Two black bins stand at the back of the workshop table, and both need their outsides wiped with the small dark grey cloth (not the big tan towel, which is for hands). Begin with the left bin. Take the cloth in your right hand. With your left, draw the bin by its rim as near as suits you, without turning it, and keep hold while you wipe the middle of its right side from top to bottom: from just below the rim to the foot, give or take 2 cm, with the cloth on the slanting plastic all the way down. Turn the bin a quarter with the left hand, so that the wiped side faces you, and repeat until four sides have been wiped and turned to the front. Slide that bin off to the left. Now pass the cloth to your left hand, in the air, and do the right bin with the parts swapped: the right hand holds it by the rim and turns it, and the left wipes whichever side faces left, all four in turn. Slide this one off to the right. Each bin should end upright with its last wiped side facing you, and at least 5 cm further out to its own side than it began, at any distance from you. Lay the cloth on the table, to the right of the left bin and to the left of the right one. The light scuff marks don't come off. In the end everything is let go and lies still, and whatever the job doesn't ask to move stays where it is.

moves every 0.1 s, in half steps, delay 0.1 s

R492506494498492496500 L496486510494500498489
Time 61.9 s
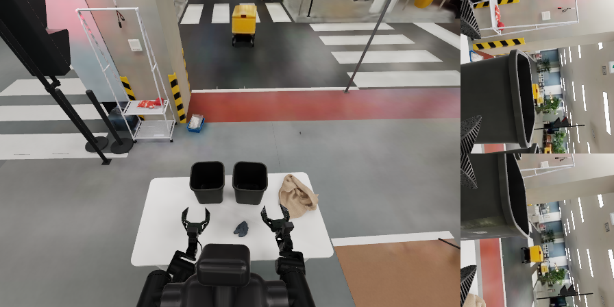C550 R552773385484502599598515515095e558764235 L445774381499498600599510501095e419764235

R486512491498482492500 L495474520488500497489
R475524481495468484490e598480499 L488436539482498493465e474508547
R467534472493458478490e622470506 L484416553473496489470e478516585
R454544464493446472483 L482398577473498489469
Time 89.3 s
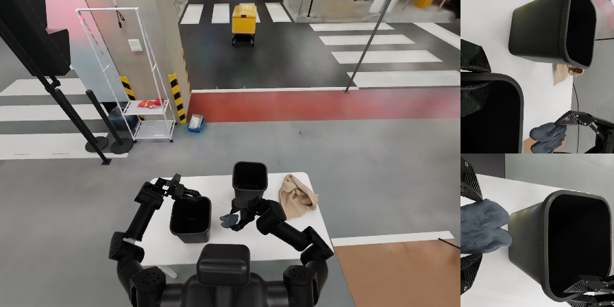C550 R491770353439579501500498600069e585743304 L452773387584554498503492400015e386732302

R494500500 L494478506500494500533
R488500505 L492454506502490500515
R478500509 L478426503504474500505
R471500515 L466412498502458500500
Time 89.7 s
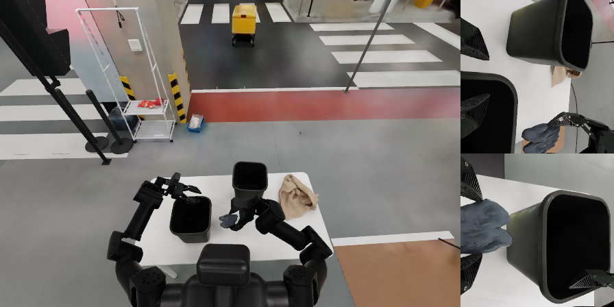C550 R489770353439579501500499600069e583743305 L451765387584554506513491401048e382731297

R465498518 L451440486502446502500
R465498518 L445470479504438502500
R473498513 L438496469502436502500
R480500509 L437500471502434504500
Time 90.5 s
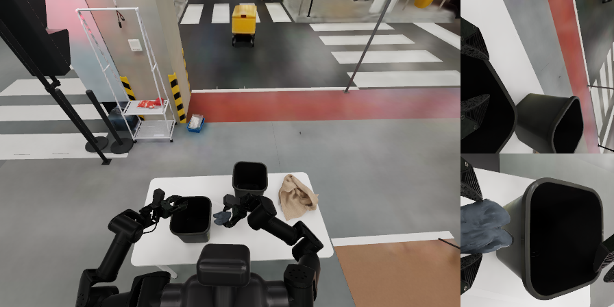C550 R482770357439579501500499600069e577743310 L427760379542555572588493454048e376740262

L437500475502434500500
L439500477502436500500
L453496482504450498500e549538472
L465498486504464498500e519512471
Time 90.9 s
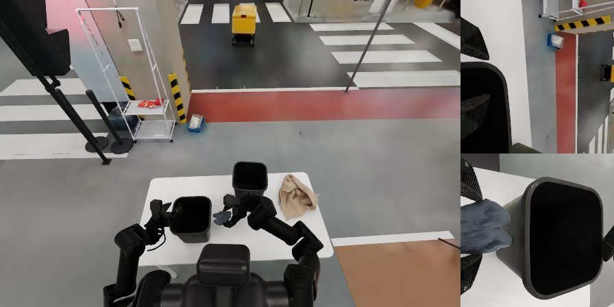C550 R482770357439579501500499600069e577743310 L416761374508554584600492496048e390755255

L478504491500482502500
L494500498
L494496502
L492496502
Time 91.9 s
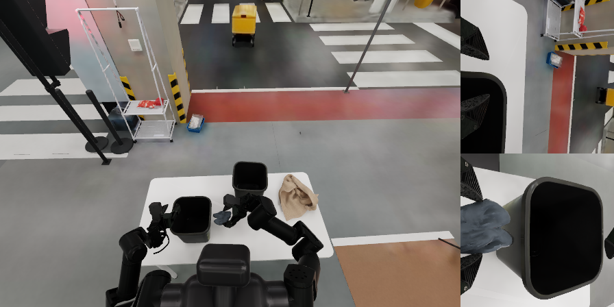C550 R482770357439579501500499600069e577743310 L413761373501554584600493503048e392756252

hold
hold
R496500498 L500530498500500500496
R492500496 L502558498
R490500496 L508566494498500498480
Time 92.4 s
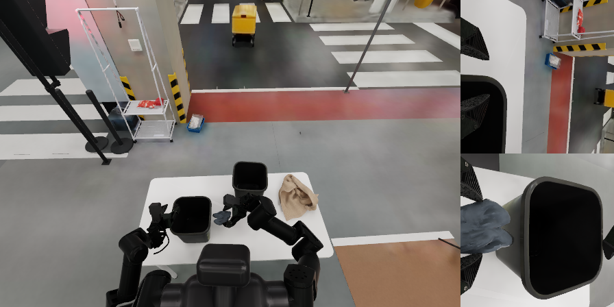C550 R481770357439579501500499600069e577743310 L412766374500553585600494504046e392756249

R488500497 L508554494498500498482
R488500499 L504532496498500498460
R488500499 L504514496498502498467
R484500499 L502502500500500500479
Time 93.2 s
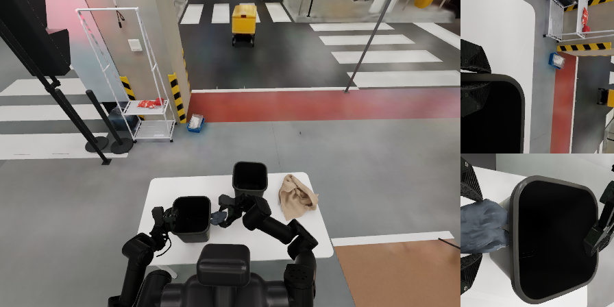C550 R476770357439579501500499600069e572744312 L412773373500554584600493504010e394756244

R494530496 L506502498
R494554492 L506502498
R492570490 L506502498
R491584486 L506502498
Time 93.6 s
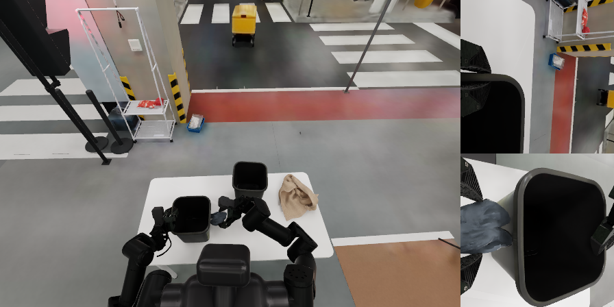C550 R475779358439579503501497600069e572747308 L412773373500554584600493504010e394756244

R489590486 L506502498
R489592486 L506502498
R489590484 L506502498
R487588485 L506502498
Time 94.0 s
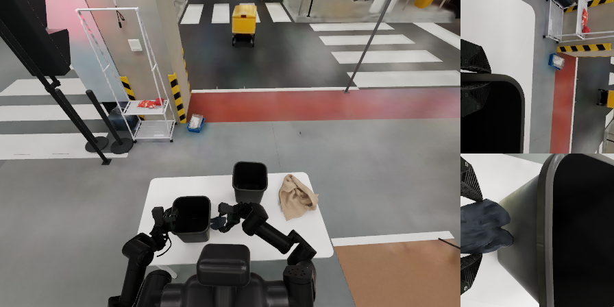C550 R474797358439579503501497600069e571752302 L412773373500554584600493504010e394756244

R487590485 L506502498
R487584487 L506502498
R487578485 L506502498
R489558486 L506502498
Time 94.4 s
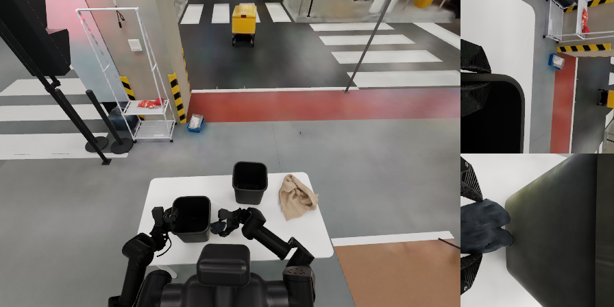C550 R473814358439579503501497600069e570756297 L412773373500554584600493504010e394756244

R489544486 L506502498
R492522490 L504502500
R494508490 L504502500
R509488488 L504498500
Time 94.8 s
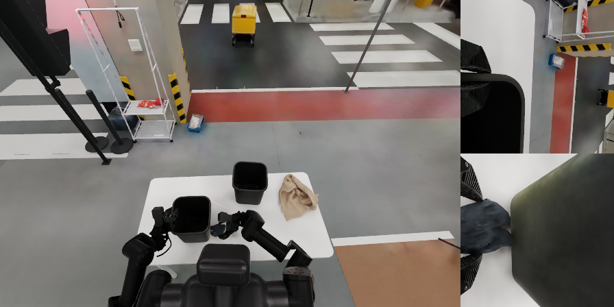C550 R472819357439579502501498600069e570757295 L412773373500554584600493504010e394756244

R527476483 L504494498
R553454480 L504494506500508500490
R573440481 L503494516502514500490
R562434489 L501492528502524502490
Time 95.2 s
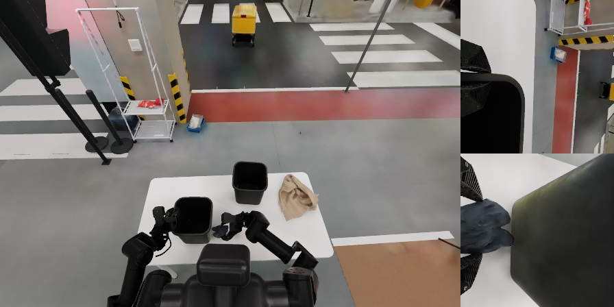C550 R481811353438579500499499600069e576755293 L416773373508555583600491496010e390754246

R540432496 L506492538502532502490
R520436499 L510492544502540504490
R516440503 L516492547502546504490
R512442501 L520492545502546504490
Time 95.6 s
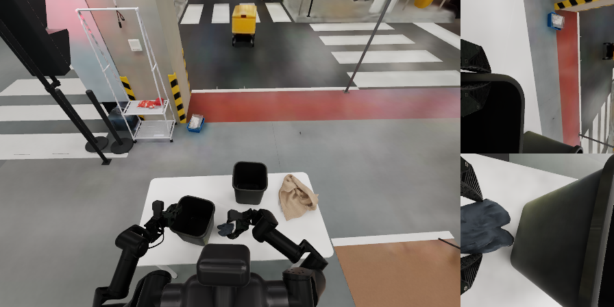C550 R486798352439579500500499600069e582752294 L422773380534555576593491465010e379745254

R512442503 L524492543504546502490
R512442505 L530494539504548502490
R512442505 L530494537502548504490
R512442503 L534494532502546504490
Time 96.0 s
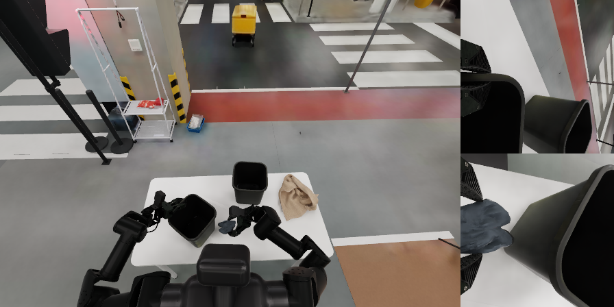C550 R488787352439579500500499600069e584749297 L430773385560555558574490433010e372735267

R512442503 L537492528504546502490
R512442503 L541494522504548502490
R512442503 L541492522504548502490
R510448504 L543492516504548502490
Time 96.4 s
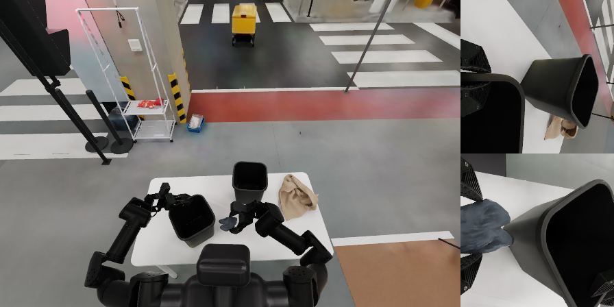C550 R490776352439579500500499600069e585746301 L440773388577554533544491411010e375733283

R510456504 L545492512504548502490
R506476502 L540494508504544502490
R504492502 L534494506504538500490
L522498507504528500490
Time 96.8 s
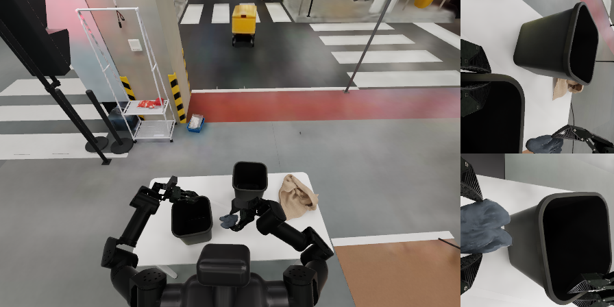C550 R491770352438579501500499600069e586743303 L450772386584554505511491401010e383733297

L514502507504518502490
L502502510502506502540
L496502508502500502539
R496500504 L492478506502496502533
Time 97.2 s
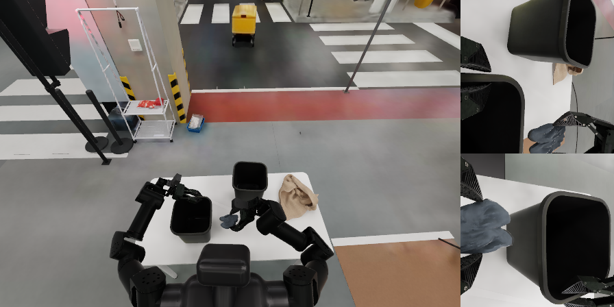C550 R491770352439579501500499600069e585743304 L452773387584554498503491400034e386732302

R490500506 L490454506502492502515
R476500511 L476426505504474502505
R469500515 L464412502504458502500
R465500516 L449442486504446502500
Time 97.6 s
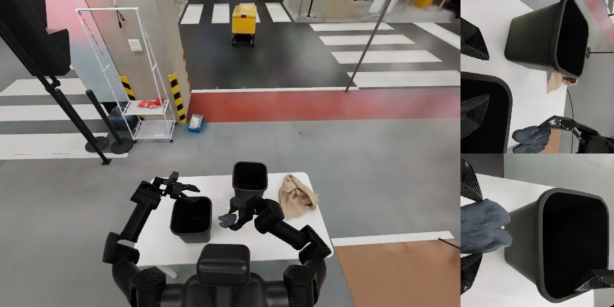C550 R488770354439579501500499600069e583743306 L449761387583554513522490403048e380730294

R467500518 L443474479504438504500
R473500513 L437498471500434504500
R480500511 L437498473502434504500
R490500504 L435506471502434504500
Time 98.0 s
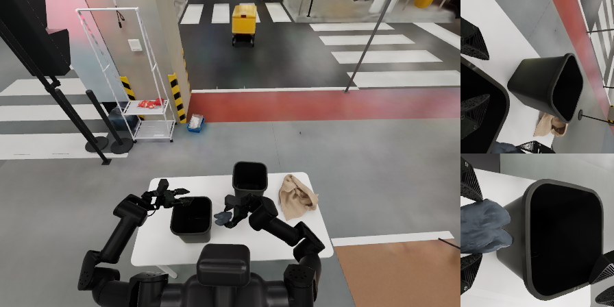C550 R482770356439579501500499600069e578743309 L437758383567554551565491425048e371731274

R496500502 L433504473502434502500e530570411
L435504473502434500500e559596429
L435498475504432500500
L435498477504434502500
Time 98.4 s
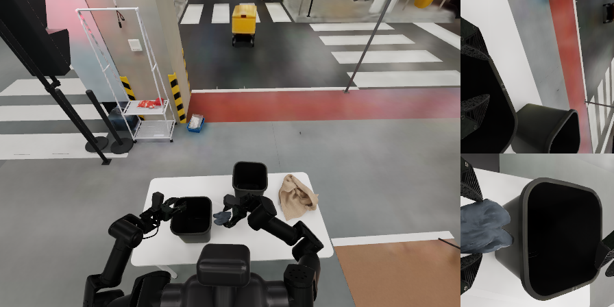C550 R482770356439579501500499600069e577743310 L424761377534555576593492465048e379744259

L437500477504436502500
L449498484502450500500e547536474
L463498488502464500500e517510477
L476500495502480502500
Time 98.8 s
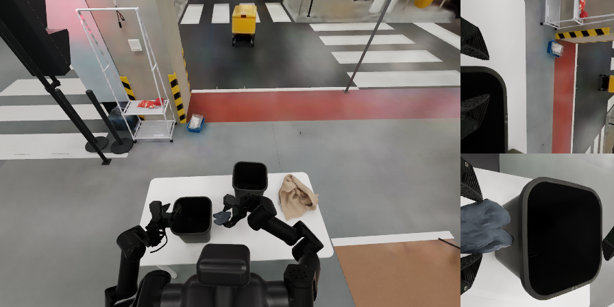C550 R482770357439579501500499600069e577743310 L414761373503554584600493501048e391756254

L494500498500494500500
L490498502
L490496504
L490496504
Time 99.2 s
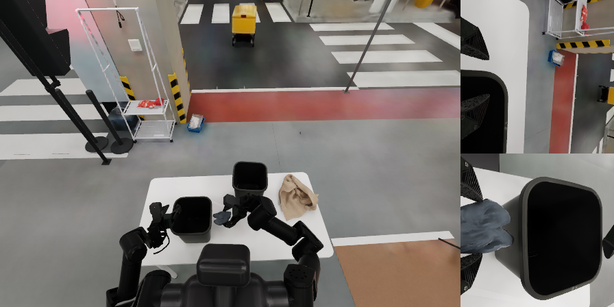C550 R482770357439579501500499600069e577743310 L414762373502555584600492502048e392756253

L488496505
L490496502
L494496502
L496498502
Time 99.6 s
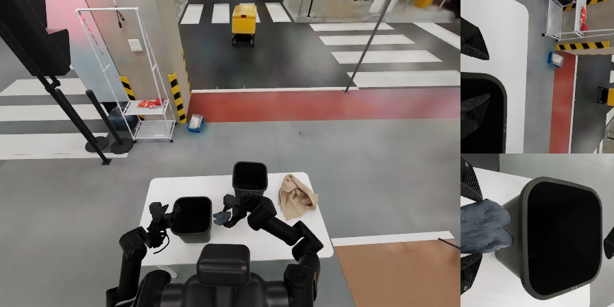C550 R482770357439579501500499600069e577743310 L413762373501555584600493503048e392756252

hold
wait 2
R498500498500498498490 L500528498500500500496
R494500496 L500558496
R490500496 L508566490498500498480
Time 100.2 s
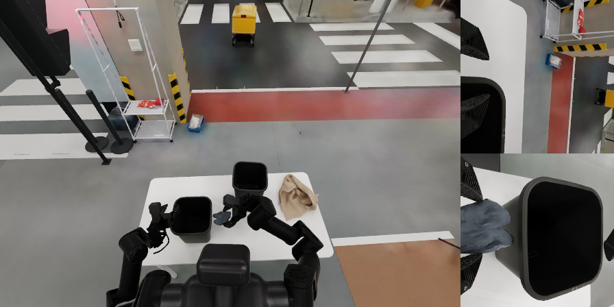C550 R481770357439579501499499600069e577742311 L412766374500554584600493504046e392756250

R488500499 L508556492498500498482
R486500501 L506532494498502498460
R486500499 L506514494498502500467
R482500499 L502502498500500500479
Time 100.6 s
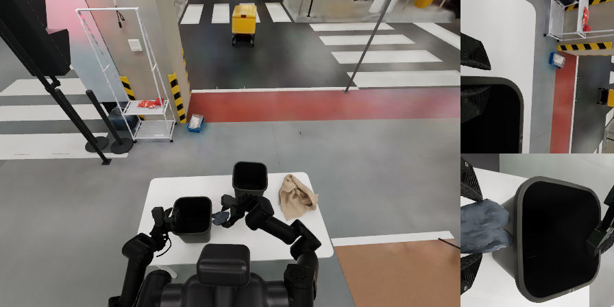C550 R479770356439579500499499600069e575742312 L413773373501554584600492503010e394756244

R478500499 L502502498500500500490
R484500499 L502502498500500500490
R490500496 L502502498500500500490
R492514496 L504502498
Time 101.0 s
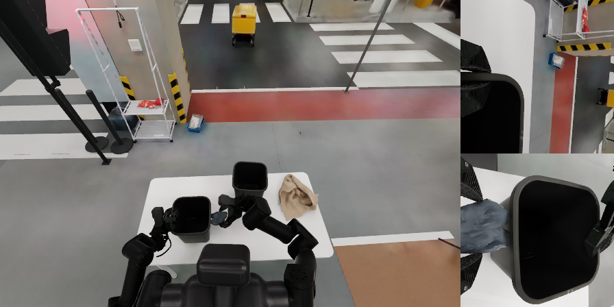C550 R476770357439580501500499600069e572743312 L412773373500554584600493504010e394756244

R492528496 L504502500
R492552492 L506502500
R492568490 L506502500
R489582486 L506502500
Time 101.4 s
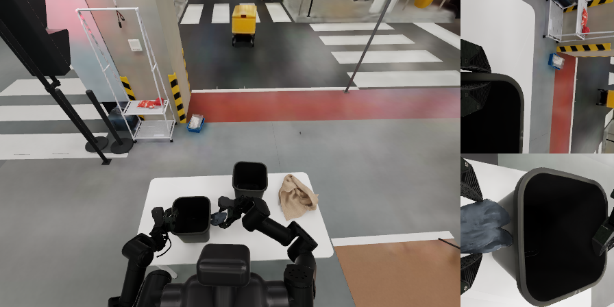C550 R475779358439580502500497600069e572746309 L412773373500554584600493504010e394756244

R489588486 L506502500
R487590487 L506502500
R487590487 L506502500
R487590487 L506502500
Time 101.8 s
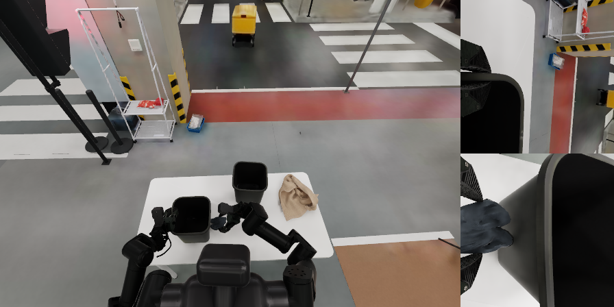C550 R474797358440580502500497600069e572752302 L412773373500554584600493504010e394756244

R487590485 L506502500
R487582485 L506502500
R487576487 L506502500
R489558488 L506502500
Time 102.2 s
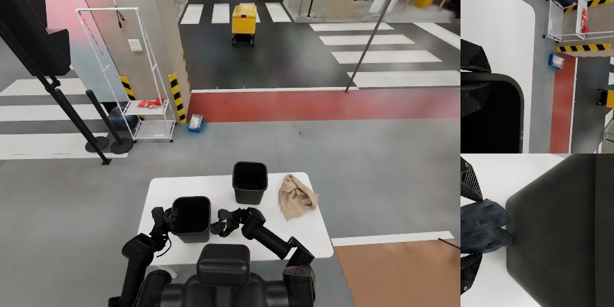C550 R473814358440580502500498600069e570756298 L412773373500554584600493504010e394756244

R489544488 L506502500
R492522492 L506502500
R494506492 L506502500
R494498494 L504502500
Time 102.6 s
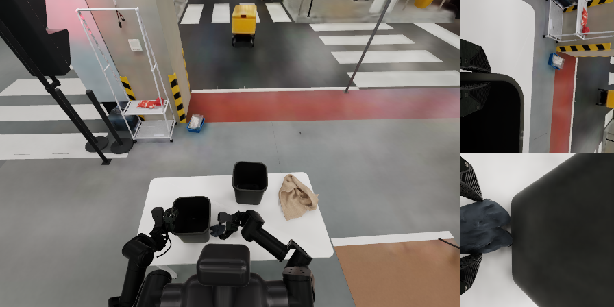C550 R473819357440580501500499600069e569757296 L412773373500554584600493504010e394756244

R494498494 L504502500
R494498494 L504502500
R494498494 L504502500
R494498494 L504502500
R496498494 L504502500
R512488489 L504502498
R527476485 L504502498
R553456484 L502498500
R577444484 L498494500
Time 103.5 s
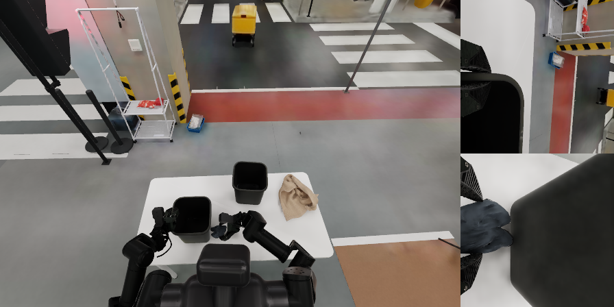C550 R477814353439579499498499600069e574756294 L414773373501554584600492503010e393756244

R568440495 L498494508500508500490
R550438500 L501494516500514502490
R532440503 L503492528500526502490
R526444509 L512492539502538502490
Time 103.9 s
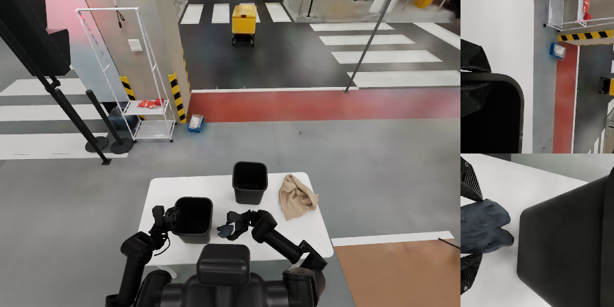C550 R487802351439579500498499600069e582752293 L417773375514555582599491489010e388752248

R522446509 L512492545502544504490
R522446509 L518492547502550504490
R522446509 L524492545502550504490
R522446509 L526492543504550502490
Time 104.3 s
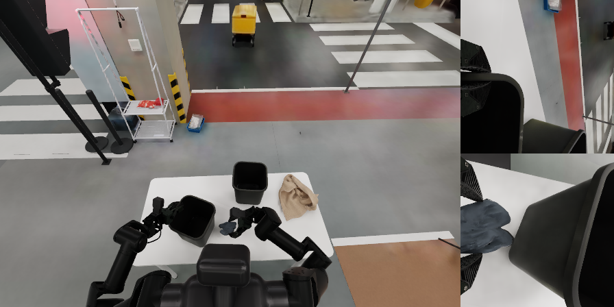C550 R490791351439579499498500600069e585749295 L424772382543555572588491454010e376741258

R522444509 L534494536504550502490
R522444509 L534494534502550504490
R518450509 L537494530502550504490
R518458509 L539492526504550502490
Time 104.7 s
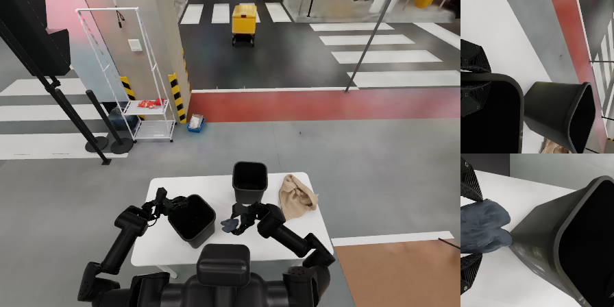C550 R493781351439579500498499600069e588746298 L434773387568555549563491423010e372733273

R512476507 L545492520504550500490
R508490508 L547492518502550502490
R506498504 L547492512504550502490
R506500504 L546492508504550500490
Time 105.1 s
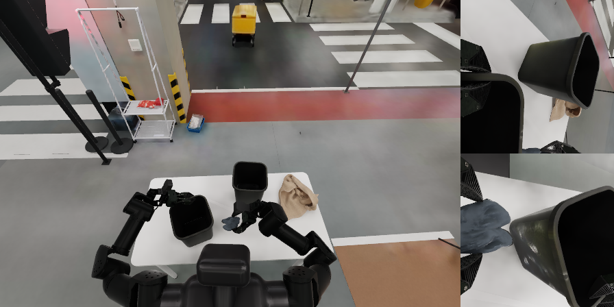C550 R494778352439579500498499600069e588745299 L445772387582554519528492404010e378733289

R506500504 L484494509502534500490
R504500504 L425492514504516502490
R504500502 L393494515
L394494513
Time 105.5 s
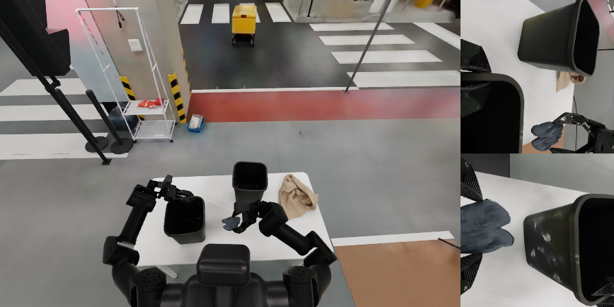C550 R494778352439579500499499600069e588745299 L436773387584554504510492401010e382731299

L394494511
L392492511
R496498504500500502490 L400494513
R494494506502500504490 L410492512
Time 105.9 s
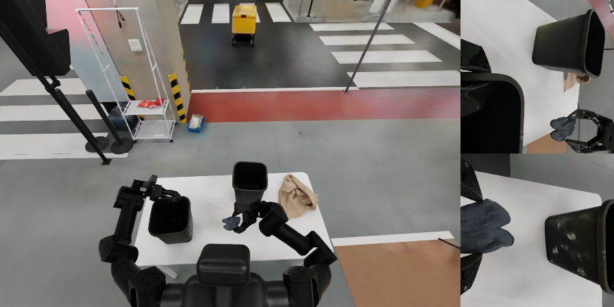C550 R495777352439579500499499600069e589745299 L416773387584554504510492401010e383727302

R492492510504500508490 L434496511
R490490510504498508490 L452500510
R487488515506498510490 L476500507502498500539
R483484519509498514490 L488502505500498500539
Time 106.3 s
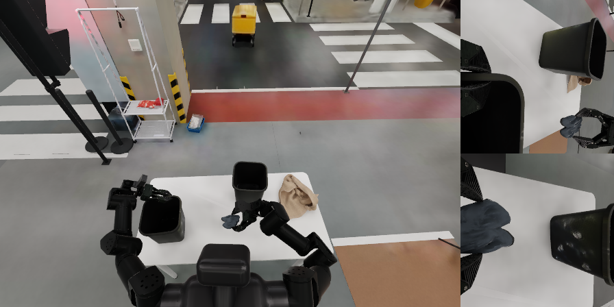C550 R492775355435576503498494600069e588746297 L407773388584554505511492401015e385723307

R483482521509498516490 L492482504500500500533e488482499
R481480523509498516490 L492462504502498502515e475478487
R479478523509498518490 L484432501502498504505e459474470
R479478525509498518490 L490406496
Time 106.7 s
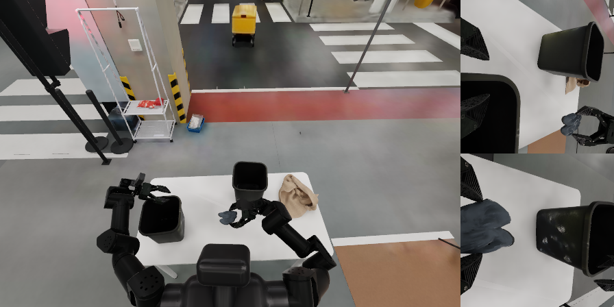C550 R488770359426567506497487599069e587749295 L406766388584554505512491401048e382721305

R483482523509500516490 L535424486508504502510
R485482521509500514490 L581452474514504499510
R487486515507498512490 L608486459514508499534
R489490513504498510490 L610500457514508499529
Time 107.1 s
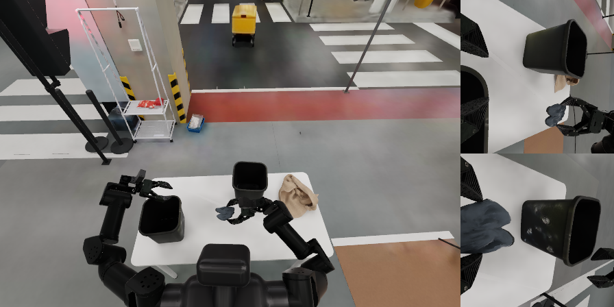C550 R485766363420559509497481598069e585751293 L419755384585552508510498401063e373719294

R490494510504500508490 L610504457514506499530
R492494508504500506490 L608502457512506499517
R496496504 L608502459514506499509
L608506461514506499500
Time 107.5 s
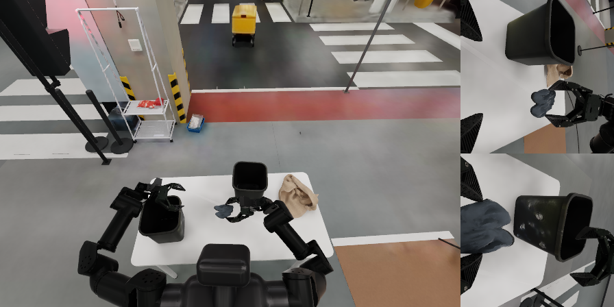C550 R484765365418556510497478598069e584752292 L442756376586551509507507400093e369720286

L608510459514506499500
L608514459514506497500
L602518459512506497500
L598518461512506499500
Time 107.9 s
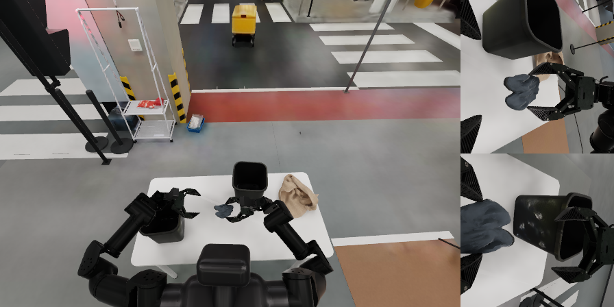C550 R484765365417555510497478598069e584752292 L464760368587548511503516401094e370723284

L573512473510504500500
L549506482508502500500
L520502495
L506498500
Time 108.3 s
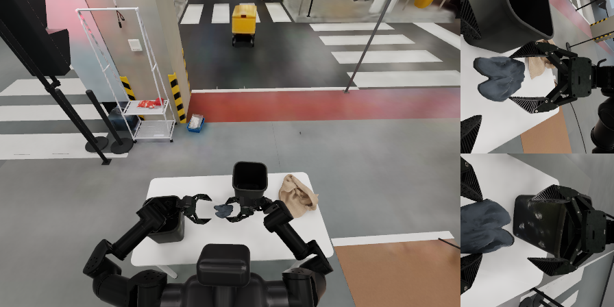C550 R484765365417555510498478598069e584752292 L476762363587548511501520402094e371726284

L498496506
L496496506
L498496506
L498496506
L498496504
L498496502
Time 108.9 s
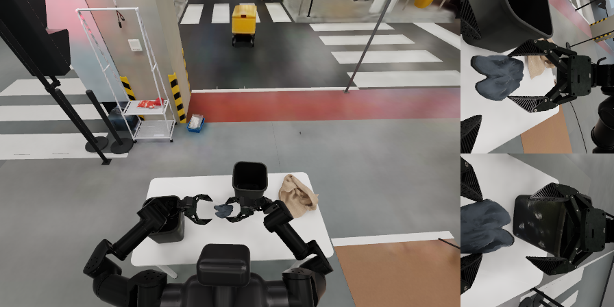C550 R484765365417555510498478598069e584752292 L476762364587548511501521402094e371726284

hold
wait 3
L510506502
L522512503
L534520500
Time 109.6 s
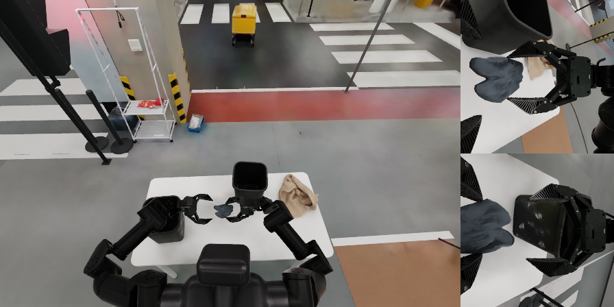C550 R484765365417555510498478598069e584752292 L478763364587548512502522402094e372728285

L538522502
L534520500
L530516501
L516508501500500498491
